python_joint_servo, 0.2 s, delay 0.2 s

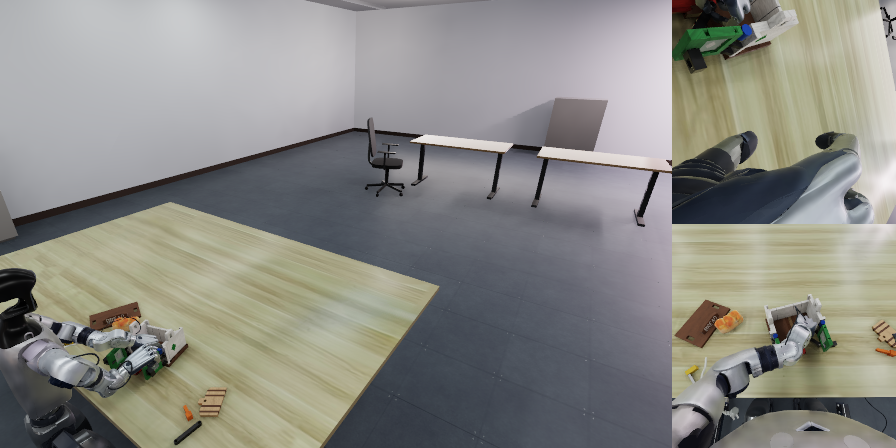R joints -25 -112 80 -43 14 18 -80, 241 -251 214, 73 29 -62, 68 -20 70, 42, tips -2 69 136, 0 124 134, -12 81 87, -26 81 86, -39 85 77. L joints -46 7 -69 19 49 38 -30, 307 -55 36, -8 -6 -100, 89 -45 -5, 0, tips 6 88 128, 3 104 129, 12 82 88, 27 82 88, 40 85 79. Camera -206 -1270 1109, 76 50 -41, 55 -84 0
right.servo_j([-0.431, -1.957, 1.397, -0.754, 0.250, 0.312, -1.401])
right.gripper.move(0.042)
right.move_thumb(-0.002, 0.069, 0.136)
right.move_index(0.000, 0.124, 0.134)
right.move_middle(-0.012, 0.081, 0.087)
right.move_ring(-0.026, 0.081, 0.086)
right.move_little(-0.039, 0.085, 0.077)
left.servo_j([-0.795, 0.128, -1.211, 0.331, 0.856, 0.664, -0.518])
left.gripper.move(0.000)
left.move_thumb(0.006, 0.088, 0.128)
left.move_index(0.003, 0.104, 0.129)
left.move_middle(0.012, 0.082, 0.088)
left.move_ring(0.027, 0.082, 0.088)
left.move_little(0.040, 0.085, 0.079)

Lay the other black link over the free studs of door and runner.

right.gripper.move(0.045)
right.move_middle(-0.011, 0.081, 0.086)
left.servo_j([-0.848, 0.235, -1.191, 0.084, 0.902, 0.762, -0.690])
left.gripper.move(0.040)
left.move_thumb(0.004, 0.083, 0.131)
left.move_index(0.003, 0.110, 0.132)
left.move_little(0.040, 0.086, 0.079)
